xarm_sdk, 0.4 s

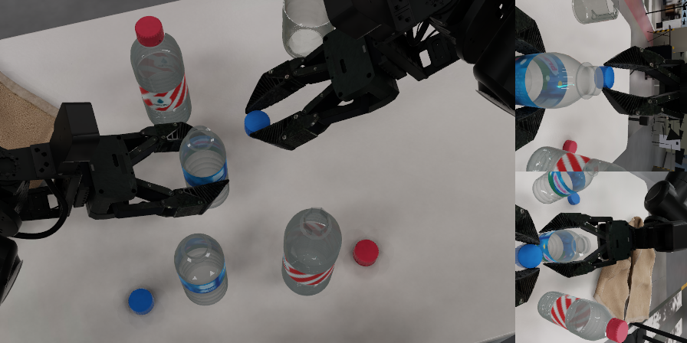R 511 -89 143, 8 78 -62, 100 -10 0, 30. L 502 -38 77, 5 -93 -38, -100 -5 0, 53. Camera 154 7 824, 40 -11 -91, -26 -96 0
right.set_servo_cartesian([510.7, -89.2, 142.9, 179.9, -51.9, 84.6])
right.set_gripper_position(266)
left.set_servo_cartesian([501.6, -37.8, 76.7, -180.0, -67.9, -86.9])
left.set_gripper_position(473)

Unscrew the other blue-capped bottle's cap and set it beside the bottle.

right.set_servo_cartesian([506.5, -98.0, 93.0, 180.3, -52.0, 75.3])
right.set_gripper_position(167)
left.set_servo_cartesian([501.8, -37.6, 76.8, -179.9, -67.9, -86.9])
left.set_gripper_position(393)
